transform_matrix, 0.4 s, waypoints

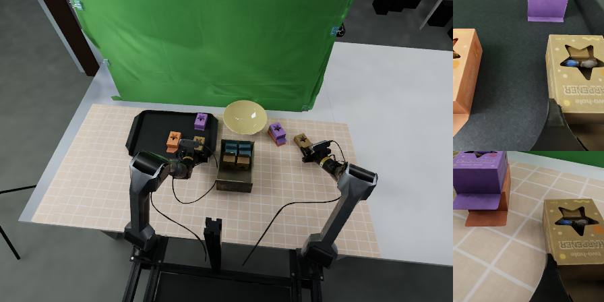R 501 -345 23, 82 42 -40, 45 -89 0, 45. L 429 183 26, 82 -8 -57, -10 -100 0, 44. Camera -170 11 982, 54 3 -84, 8 -100 2
right matrix: 0.359 0.454 0.815 0.501 0.184 -0.891 0.415 -0.345 0.915 0.001 -0.403 0.023; gripper: 0.045
left matrix: 0.566 -0.097 0.818 0.429 -0.058 -0.995 -0.078 0.183 0.822 -0.003 -0.569 0.026; gripper: 0.044

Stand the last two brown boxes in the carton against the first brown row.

right matrix: 0.357 0.467 0.809 0.500 0.184 -0.884 0.429 -0.342 0.916 -0.004 -0.401 0.055; gripper: 0.042
left matrix: 0.551 -0.097 0.829 0.429 -0.058 -0.995 -0.078 0.184 0.833 -0.005 -0.554 0.058; gripper: 0.041
